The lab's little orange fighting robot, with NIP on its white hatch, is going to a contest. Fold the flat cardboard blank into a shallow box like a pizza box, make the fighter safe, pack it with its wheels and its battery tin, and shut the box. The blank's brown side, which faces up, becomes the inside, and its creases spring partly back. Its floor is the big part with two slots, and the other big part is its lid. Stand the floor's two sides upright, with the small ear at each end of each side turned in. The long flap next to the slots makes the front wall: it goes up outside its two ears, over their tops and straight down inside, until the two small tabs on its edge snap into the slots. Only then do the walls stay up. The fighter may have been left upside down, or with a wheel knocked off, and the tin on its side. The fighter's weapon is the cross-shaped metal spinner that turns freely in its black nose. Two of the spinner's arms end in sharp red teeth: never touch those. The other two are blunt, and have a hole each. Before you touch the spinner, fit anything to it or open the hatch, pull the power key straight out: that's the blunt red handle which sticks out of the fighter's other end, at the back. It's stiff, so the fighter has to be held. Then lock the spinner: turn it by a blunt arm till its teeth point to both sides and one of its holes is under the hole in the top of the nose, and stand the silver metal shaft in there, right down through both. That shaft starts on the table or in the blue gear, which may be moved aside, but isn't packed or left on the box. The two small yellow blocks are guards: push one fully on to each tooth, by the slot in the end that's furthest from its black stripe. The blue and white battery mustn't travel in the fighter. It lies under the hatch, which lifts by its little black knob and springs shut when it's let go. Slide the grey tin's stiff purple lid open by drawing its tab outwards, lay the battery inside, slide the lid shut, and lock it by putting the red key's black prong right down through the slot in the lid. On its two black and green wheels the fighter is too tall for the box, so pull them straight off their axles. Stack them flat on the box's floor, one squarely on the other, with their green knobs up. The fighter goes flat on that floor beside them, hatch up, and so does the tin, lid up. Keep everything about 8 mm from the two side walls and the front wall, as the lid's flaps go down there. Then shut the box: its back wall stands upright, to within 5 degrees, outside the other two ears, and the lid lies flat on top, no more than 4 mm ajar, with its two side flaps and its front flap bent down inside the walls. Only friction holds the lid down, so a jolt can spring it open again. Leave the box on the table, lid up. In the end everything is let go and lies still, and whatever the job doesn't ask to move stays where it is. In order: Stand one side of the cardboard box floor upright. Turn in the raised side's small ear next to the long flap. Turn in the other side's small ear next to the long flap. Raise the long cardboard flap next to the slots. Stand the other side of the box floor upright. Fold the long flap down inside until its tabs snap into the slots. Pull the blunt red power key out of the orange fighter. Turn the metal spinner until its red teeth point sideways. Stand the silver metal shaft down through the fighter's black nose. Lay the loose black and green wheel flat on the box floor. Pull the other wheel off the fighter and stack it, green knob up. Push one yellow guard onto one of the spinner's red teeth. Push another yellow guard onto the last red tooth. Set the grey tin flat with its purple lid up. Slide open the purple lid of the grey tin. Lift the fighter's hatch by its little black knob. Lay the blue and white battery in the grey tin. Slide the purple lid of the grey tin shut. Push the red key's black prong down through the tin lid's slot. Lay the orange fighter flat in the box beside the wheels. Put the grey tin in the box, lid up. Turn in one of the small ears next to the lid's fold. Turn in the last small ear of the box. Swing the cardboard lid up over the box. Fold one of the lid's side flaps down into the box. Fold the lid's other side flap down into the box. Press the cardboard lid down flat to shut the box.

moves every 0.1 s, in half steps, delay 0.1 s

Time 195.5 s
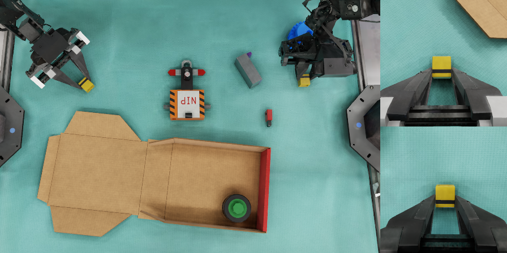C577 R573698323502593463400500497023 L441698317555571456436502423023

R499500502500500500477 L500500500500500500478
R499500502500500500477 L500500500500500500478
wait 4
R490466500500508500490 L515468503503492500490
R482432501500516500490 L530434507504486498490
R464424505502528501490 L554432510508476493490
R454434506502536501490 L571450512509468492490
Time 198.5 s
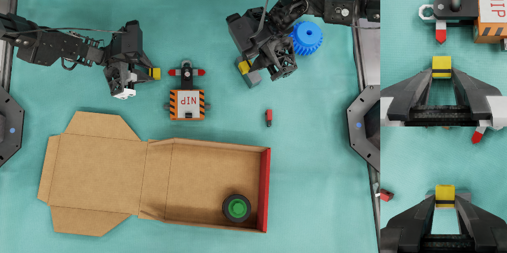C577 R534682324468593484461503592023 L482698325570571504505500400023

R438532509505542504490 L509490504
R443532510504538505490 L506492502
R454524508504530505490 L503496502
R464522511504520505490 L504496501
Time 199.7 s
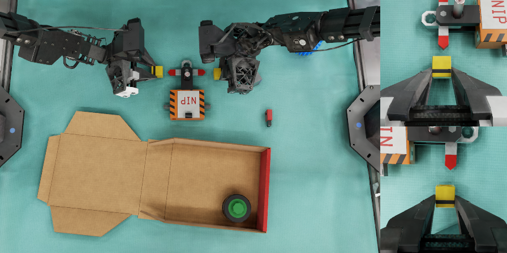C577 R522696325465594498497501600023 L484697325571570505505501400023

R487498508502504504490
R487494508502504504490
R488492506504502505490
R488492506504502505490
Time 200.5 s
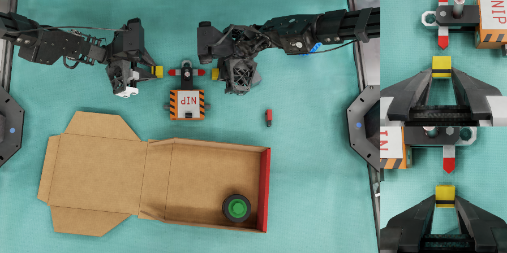C577 R521697325465594499499500600023 L484697325571570505505501400023

R494494501
R496496502
hold
R499496502
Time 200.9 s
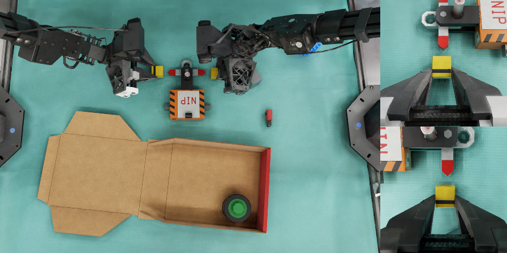C577 R520697326464593500499500600023 L484697325571570505505501400023

R499496502
hold
R496496502 L504500498
R490496503 L508500499501500498490
R488496503 L513500499
R489500502 L513502499
R496506499 L508506499
R500508497 L502510501
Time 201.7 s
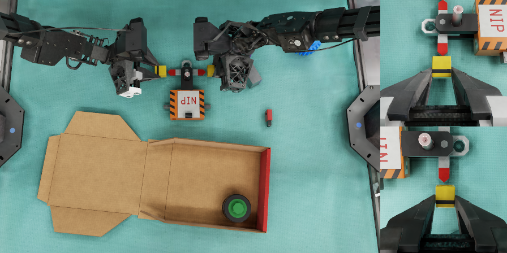C577 R517695326462593501499499600023 L486695325572569505506501400023

R502510497 L498512499
R504512495 L497510500
R504512498 L496512499
R504512498 L497512500
R502508497 L497512500
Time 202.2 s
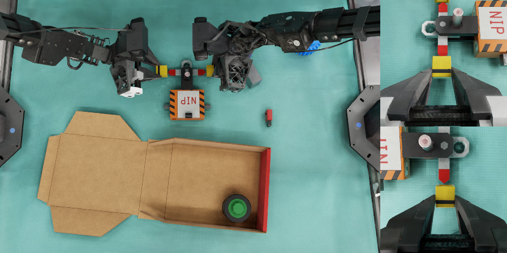C577 R517695326463593500499499600023 L486696325572569505506501400023

R501504498 L499506502
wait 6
R497500500 L503500500
R492500501 L508500499
R488502499 L513500499
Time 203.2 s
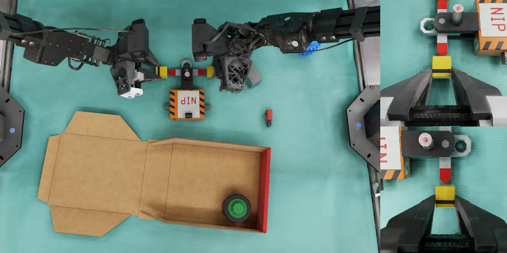C577 R517696326464593500499500600023 L486697325572570505506501400023

R487502498 L514500498
R485500497 L516500499
R484498498 L516498499
R481496499 L518496499
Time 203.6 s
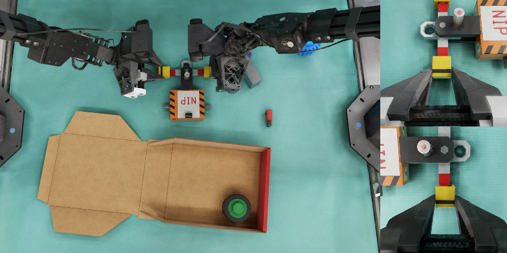C577 R516697326464593500500500600023 L488697325571570505505502400023

R478496499 L521498498
R481496499 L518496496
R484498498 L518496496
R480498497 L520496497
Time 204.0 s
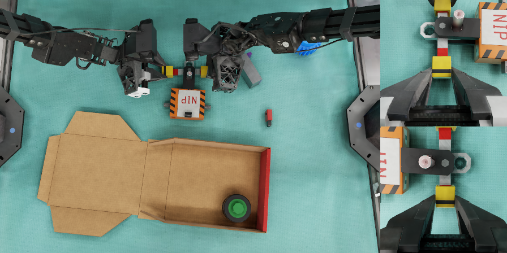C577 R514697326465594500500500600023 L490697326571570505506502400023

R480496497 L520496497
R481496496501500506490 L517496497
R481496496502500507490 L517494497
R481494496502500507490 L515494496
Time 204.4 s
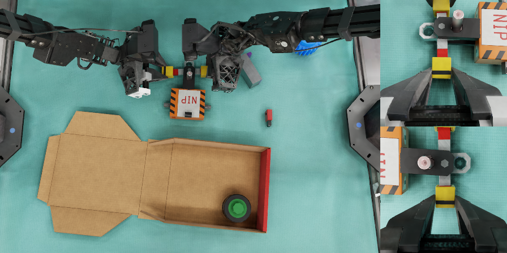C577 R514697327466594500499500600023 L490698326571571505505502400023

R481496496502500507490 L516494499
R481496496502500507490 L516494499
R481494496502500507490 L517494497
R481494496502500507490 L514494498
R481494496502500507490 L514494498
R481496496502500507490 L516494499
R481494496502500507490 L514494498
R484494495 L514492498497498500490
R485494497501500506490 L514490495498496506490
R488494496 L512488494498496509490
R488494496500500503490 L512486494500496510490
R488494496 L515486493
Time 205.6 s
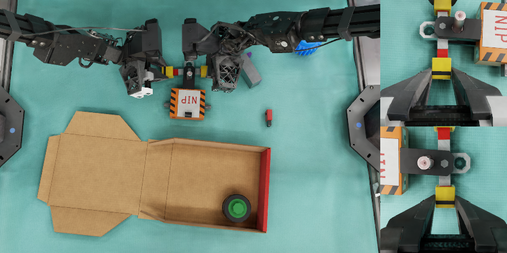C577 R514697327466594500500500600023 L490698325567574506508500400023

R485492497 L519484494
R484490495501500506490 L520486493
R482490494502500507490 L524484491499502494490
R482490494502500507490 L527484490499502494490
